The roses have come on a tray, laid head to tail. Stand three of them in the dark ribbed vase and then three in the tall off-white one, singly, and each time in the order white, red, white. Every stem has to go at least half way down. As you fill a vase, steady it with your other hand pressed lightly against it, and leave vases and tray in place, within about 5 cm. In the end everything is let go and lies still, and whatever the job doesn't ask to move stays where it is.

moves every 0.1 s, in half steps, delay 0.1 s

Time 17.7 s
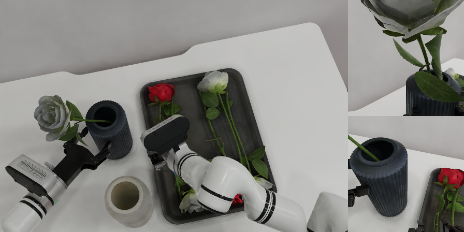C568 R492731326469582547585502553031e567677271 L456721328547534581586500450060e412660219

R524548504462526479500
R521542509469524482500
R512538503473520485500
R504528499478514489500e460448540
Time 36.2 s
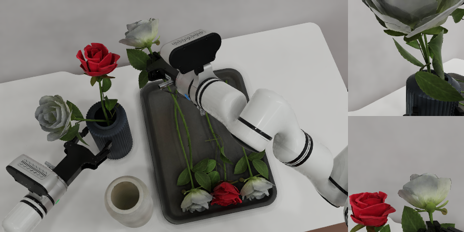C568 R487678358448553567583514554004e572664290 L456721328547534581586500450060e412660219

R416402482532484512497
R412404481532486512497
R410406479532486514497
R410408479532484514497e472474516
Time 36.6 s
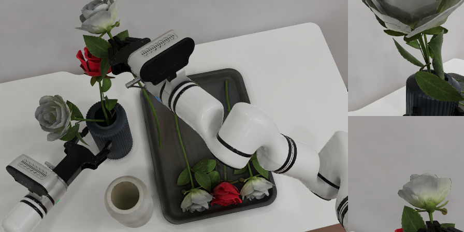C568 R470658355437532571576508565004e567661292 L456721328547534581586500450060e412660219

R412412479532484512497e473470518
R424424484533486510497
R432438484526488510497
R451464489519490507497e485488505
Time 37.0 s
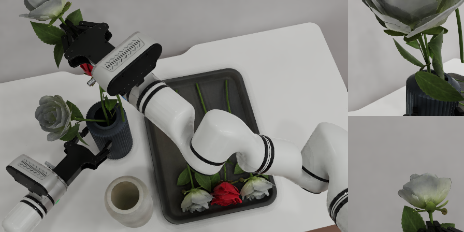C568 R453641351427510568568499573004e561657294 L456721328547534581586500450060e412660219

R465480490515492506497e494488507
R486494499508498502497
R496500499
hold
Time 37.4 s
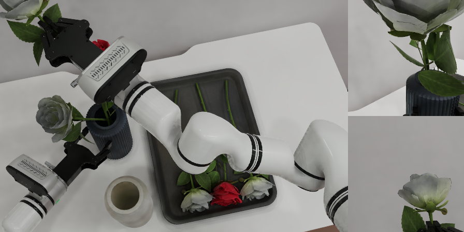C568 R447637349424502565565495576004e559655295 L456721328547534581586500450060e412660219

hold
hold
hold
hold
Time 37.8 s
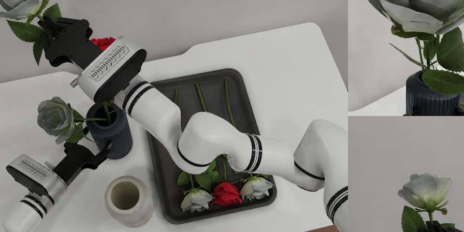C568 R447637349424502565565495576004e559656295 L456721328547534581586500450060e412660219

hold
R499516498 L500500500
R499530496 L500498500
R500548492 L500500500
R502556490 L501500502
R499572485500500500497e515530479
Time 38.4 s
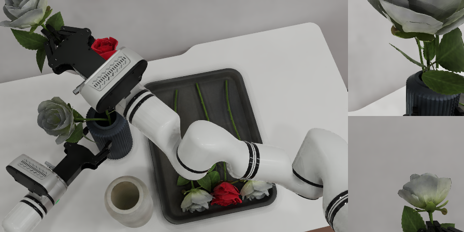C568 R447643348425501566565495575004e559660291 L456721328547534581586500450060e412660219

R499582485e514530475
R502596484504500499497
R504604484
R510612484502500500497e511550435
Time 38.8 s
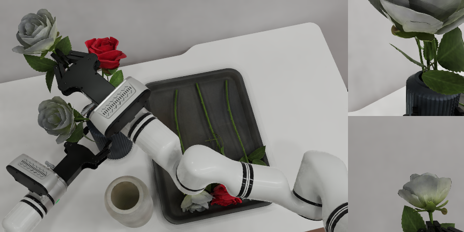C568 R447659345425499566566495575004e562668284 L456721328547534581586500450060e412660219

R516608483e516530459
R521600489
R521582490503500497497
R518562494
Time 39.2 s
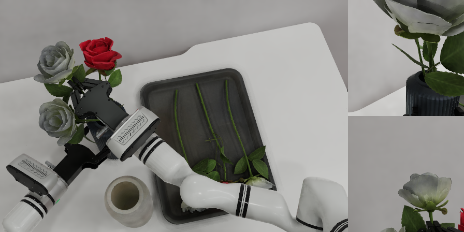C568 R450678342425497566566496575004e564674276 L456721328547534581586500450060e412660219

R515552497e505488524
R512534501e503484530
R510520502 L500500500
R504508501
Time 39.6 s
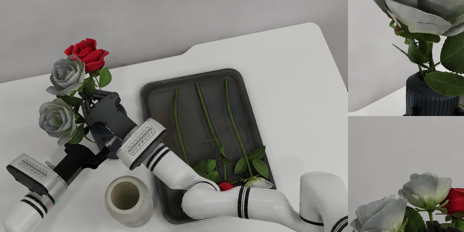C568 R453687341425497566566495575004e565673278 L456721328547534581586500450060e412660219

R501504502
hold
hold
hold
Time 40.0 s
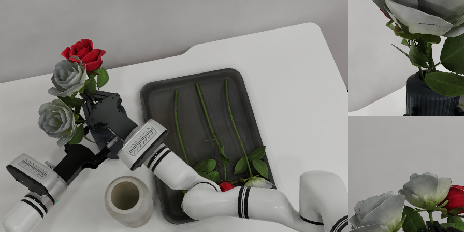C568 R453688341425497566566495575004e565673278 L456721328547534581586500450060e412660219

hold
R502500500502500500535
R502500499502500500535
R502500500500500500527
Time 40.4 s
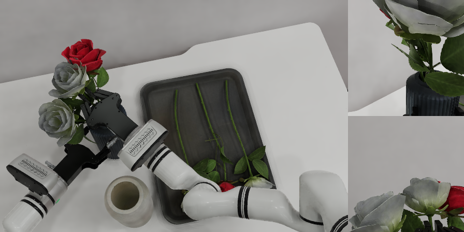C568 R453688341425497566566495575020e565673278 L456721328547534581586500450060e412660219

R502500500500500500508e502494511
Re500494508
hold
hold
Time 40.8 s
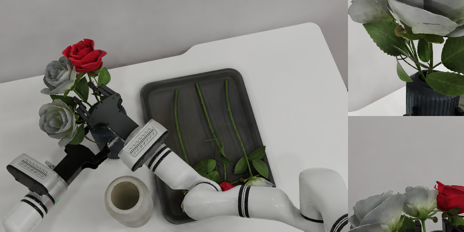C568 R453688341425497566566494575038e565672279 L456721328547534581586500450060e412660219

hold
hold
R518502486500498498500 L496498493
R535502471501494494500 L493500486
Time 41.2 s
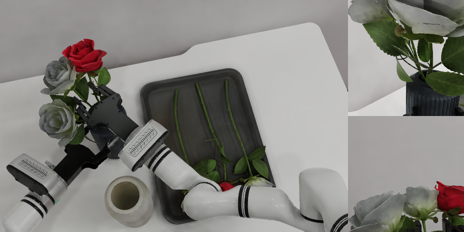C568 R454688341424497565565494575038e567672279 L456721328547534581586500450060e412660219

R558510464500486484500 L488502474500502500500
R571514459502478474500 L485504466500504502500
R577516463503470468500e620440551 L483508459500506502500
R572520465504466464500e606412564 L486510456500508502500
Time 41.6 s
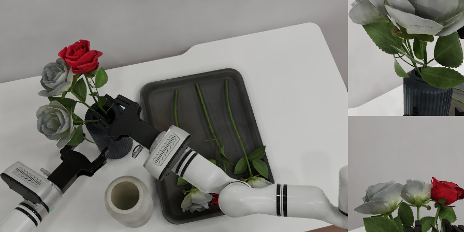C568 R465690333417507556554484583038e584669282 L454721323549534580585500448060e411659216

R568518473509462461500 L486514456497508503500
R566520474511462462500 L488514456497510503500
R566524481511462463500 L492514457500512502500
R564528480511460463500 L492518457500512502500
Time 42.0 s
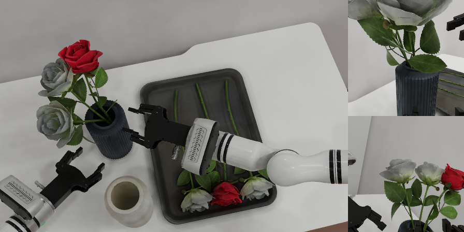C568 R479695327410528533524469592038e602652291 L453723314554535576582500442060e409657213

R569530487513462464500 L494518455497512503500
R570530490512462466500 L494518455497512503500
R568532489512462468500 L496516458498512501500
R568532491512462468500 L497518458497512503500
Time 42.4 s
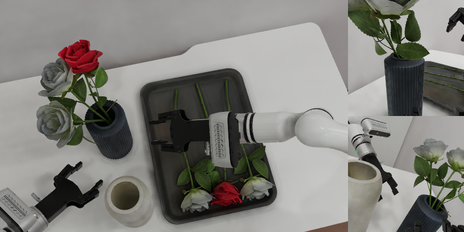C568 R492701323413549510487458590038e609648289 L453726306560536571576500435060e409656213

R568532491513462470500 L501516459499512504500
R570534492515460471500 L502516457500512502500
R570538490515460471500 L504518458498512501500
R570538492517460473500 L508518457497512503500
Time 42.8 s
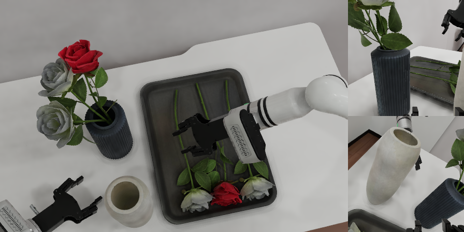C568 R506709320426567492452456576038e608642293 L453729297566538565570500429060e409656213

R572542492519460474500 L510516459499512504500
R576544493519460474500 L508516457500510502500
R574544493519460474500 L510518457498508501500
R573546495520462474500 L516518457498508501500
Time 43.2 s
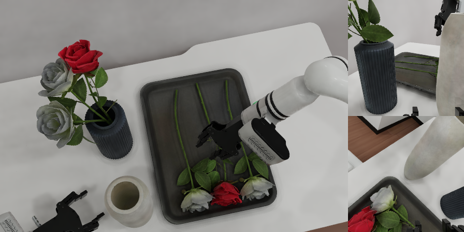C568 R521718318444581483425459552038e605637297 L455732289570540559564501424060e409656212

R571546496522460474500 L520516459498508501500
R571546494522460474500 L524514460498508501500
R565546495524460475500 L522510468498508501500
R563546496525460473500 L519510474498506501500
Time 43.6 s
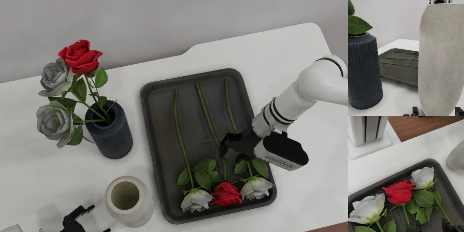C568 R536728317465592484407469522038e604634299 L459735281573541555560500420060e409656210

R554544498527460473500 L514508485500506502500
R549544501527462473500 L511506488
R535536500522466476500 L507502497
R523530499518470477500
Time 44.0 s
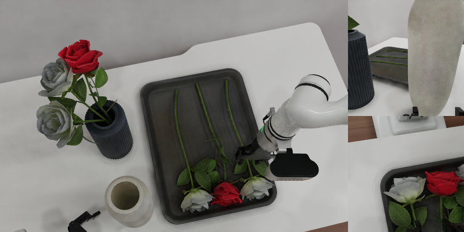C568 R548737317487599495401487491038e602632300 L462736278574542552558500418060e409656209

R508522500512478484500
R502514499507484487500
R500506500504492493500
hold
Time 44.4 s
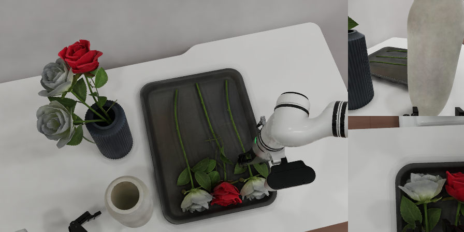C568 R550741317498600502403499478038e596633302 L462736278574542552557500418060e409656209

hold
hold
R500504500500500500481 L503500503
R501510502500500500481 L509500506
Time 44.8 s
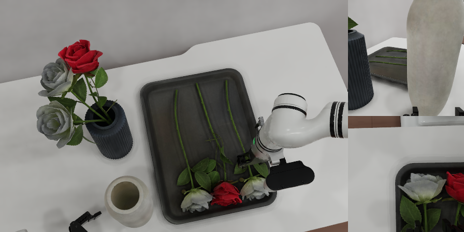C568 R550742317499600503403500477034e596633303 L462736278574542552557500418060e410656209

R501514504500500500487 L513500507
R501516502 L514500509
R501514502 L514498511
R501514502 L512498509
